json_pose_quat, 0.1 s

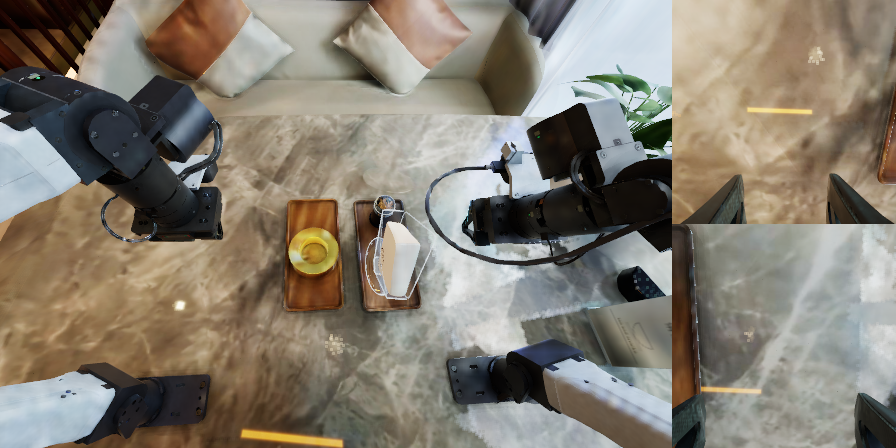R 232 -272 150, 33 0 -94, 1 -100 1, 74. L 240 197 144, 4 1 -100, 0 -100 -1, 41. Camera 53 5 544, 44 -5 -90, -5 -100 3
{"right": {"position": [0.232, -0.272, 0.150], "rotation": [0.002, 0.986, 0.003, 0.167], "gripper": 0.074}, "left": {"position": [0.240, 0.197, 0.144], "rotation": [0.003, -1.000, -0.001, -0.022], "gripper": 0.041}}

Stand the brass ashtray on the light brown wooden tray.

{"right": {"rotation": [0.002, 0.986, 0.003, 0.166], "gripper": 0.075}, "left": {"position": [0.243, 0.196, 0.147], "rotation": [0.004, -1.000, 0.000, -0.026], "gripper": 0.042}}
